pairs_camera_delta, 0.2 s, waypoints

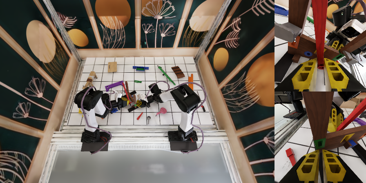R 3 102 992, -88 39 28, -22 -84 49, 5. L -74 72 996, 91 -19 36, 41 40 -82, 12. Camera 951, -1 -51 -86

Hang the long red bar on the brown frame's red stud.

R: position x=+0 y=+0 z=+0 rotation rx=+0.0 ry=-0.4 rz=+0.1 grip=-1 | L: position x=+9 y=-5 z=+2 rotation rx=+0.4 ry=-0.4 rz=-0.4 grip=-12
